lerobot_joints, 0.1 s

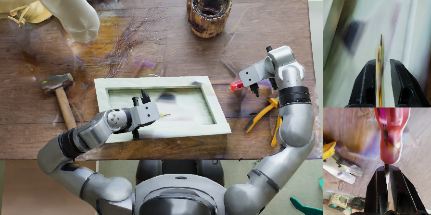R joints -83 -56 81 48 -3 -17 74, 348 -268 58, 5 -16 -99, 93 37 -1, 5. L joints -51 73 -24 -42 -69 72 -28, 209 74 101, 14 -56 -82, -97 -25 0, 15. Camera 145 -1 858, 12 6 -99, 2 -100 -6
{"right_j1.pos": -83.2, "right_j2.pos": -56.1, "right_j3.pos": 81.3, "right_j4.pos": 47.8, "right_j5.pos": -2.6, "right_j6.pos": -16.7, "right_j7.pos": 73.8, "right_grip.pos": 6, "left_j1.pos": -50.7, "left_j2.pos": 72.7, "left_j3.pos": -24.1, "left_j4.pos": -41.9, "left_j5.pos": -68.7, "left_j6.pos": 71.5, "left_j7.pos": -28.0, "left_grip.pos": 18}

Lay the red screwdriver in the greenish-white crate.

{"right_j1.pos": -84.6, "right_j2.pos": -57.8, "right_j3.pos": 80.8, "right_j4.pos": 45.4, "right_j5.pos": -1.8, "right_j6.pos": -15.6, "right_j7.pos": 75.9, "right_grip.pos": 0, "left_j1.pos": -50.4, "left_j2.pos": 73.1, "left_j3.pos": -20.5, "left_j4.pos": -41.5, "left_j5.pos": -77.5, "left_j6.pos": 76.5, "left_j7.pos": -19.6, "left_grip.pos": 68}
